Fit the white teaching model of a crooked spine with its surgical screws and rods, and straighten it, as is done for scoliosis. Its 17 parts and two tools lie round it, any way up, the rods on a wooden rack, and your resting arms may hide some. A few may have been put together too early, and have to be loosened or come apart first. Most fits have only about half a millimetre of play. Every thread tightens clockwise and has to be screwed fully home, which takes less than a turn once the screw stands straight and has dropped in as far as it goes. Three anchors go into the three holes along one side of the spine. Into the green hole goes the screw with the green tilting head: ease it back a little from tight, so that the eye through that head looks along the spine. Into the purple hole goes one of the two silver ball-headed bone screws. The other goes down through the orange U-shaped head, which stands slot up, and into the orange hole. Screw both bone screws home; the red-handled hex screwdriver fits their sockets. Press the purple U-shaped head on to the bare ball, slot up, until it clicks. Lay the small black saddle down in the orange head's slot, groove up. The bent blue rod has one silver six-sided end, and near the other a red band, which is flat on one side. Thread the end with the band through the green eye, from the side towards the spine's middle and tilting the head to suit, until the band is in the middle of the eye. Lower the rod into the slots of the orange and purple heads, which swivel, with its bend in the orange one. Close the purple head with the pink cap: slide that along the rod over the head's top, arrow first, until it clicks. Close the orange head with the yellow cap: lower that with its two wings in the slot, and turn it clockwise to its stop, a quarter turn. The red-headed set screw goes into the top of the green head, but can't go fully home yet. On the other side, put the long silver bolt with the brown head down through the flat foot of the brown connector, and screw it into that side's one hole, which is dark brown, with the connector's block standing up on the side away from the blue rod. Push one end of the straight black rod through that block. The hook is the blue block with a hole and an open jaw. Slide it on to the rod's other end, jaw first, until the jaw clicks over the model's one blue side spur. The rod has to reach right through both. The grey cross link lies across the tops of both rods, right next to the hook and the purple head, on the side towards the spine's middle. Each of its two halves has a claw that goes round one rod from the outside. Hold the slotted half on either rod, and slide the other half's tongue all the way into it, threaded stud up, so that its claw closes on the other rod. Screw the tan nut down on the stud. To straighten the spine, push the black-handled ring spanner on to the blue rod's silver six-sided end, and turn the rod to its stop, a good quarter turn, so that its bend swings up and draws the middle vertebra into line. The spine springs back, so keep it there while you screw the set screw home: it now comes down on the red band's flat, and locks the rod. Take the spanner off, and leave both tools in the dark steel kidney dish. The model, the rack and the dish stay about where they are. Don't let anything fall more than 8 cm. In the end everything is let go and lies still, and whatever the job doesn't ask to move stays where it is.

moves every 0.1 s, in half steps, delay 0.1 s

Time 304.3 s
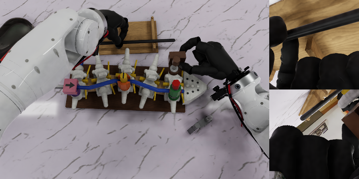C569 R529652331401513504496503400017e588609228 L489668352551581472497534594007e427598263

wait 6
L498478500
L498456500
L502434504
L503424506
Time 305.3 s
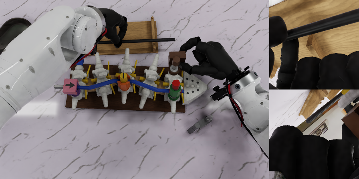C569 R529652331401513504496503400017e588609228 L488663351551581471497535594007e424597262

L503434508
L501446508
L502470504
L502486504
